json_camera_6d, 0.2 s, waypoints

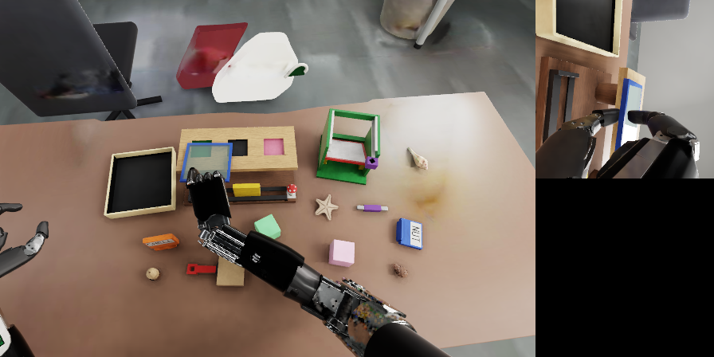R -160 -3 629, -34 -60 72, -12 -74 -67, 7, tips 15 35 145, 1 62 141, -6 34 79, -21 38 75, -39 42 75. L -426 69 487, 29 -57 77, -75 -63 -18, 39, tips -45 13 141, -33 75 137, -20 31 71, -5 35 68, 12 40 69. Camera 667, 0 -46 -89
{"right": {"position": [-0.160, -0.003, 0.629], "rotation": [-0.931, 0.318, -0.180, -0.124, -0.736, -0.665], "gripper": 0.007, "thumb": [0.015, 0.035, 0.145], "index": [0.001, 0.062, 0.141], "middle": [-0.006, 0.034, 0.079], "ring": [-0.021, 0.038, 0.075], "little": [-0.039, 0.042, 0.075]}, "left": {"position": [-0.426, 0.069, 0.487], "rotation": [-0.593, 0.525, 0.611, -0.751, -0.633, -0.185], "gripper": 0.039, "thumb": [-0.045, 0.013, 0.141], "index": [-0.033, 0.075, 0.137], "middle": [-0.020, 0.031, 0.071], "ring": [-0.005, 0.035, 0.068], "little": [0.012, 0.040, 0.069]}}

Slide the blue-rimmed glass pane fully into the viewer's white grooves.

{"right": {"position": [-0.159, -0.004, 0.629], "rotation": [-0.931, 0.322, -0.172, -0.132, -0.736, -0.665], "gripper": 0.000, "thumb": [0.015, 0.035, 0.145], "index": [0.001, 0.062, 0.141], "middle": [-0.006, 0.034, 0.079], "ring": [-0.021, 0.038, 0.075], "little": [-0.039, 0.042, 0.075]}, "left": {"position": [-0.426, 0.069, 0.487], "rotation": [-0.593, 0.525, 0.611, -0.752, -0.633, -0.185], "gripper": 0.038, "thumb": [-0.045, 0.012, 0.141], "index": [-0.033, 0.076, 0.137], "middle": [-0.020, 0.031, 0.071], "ring": [-0.005, 0.035, 0.068], "little": [0.012, 0.040, 0.069]}}
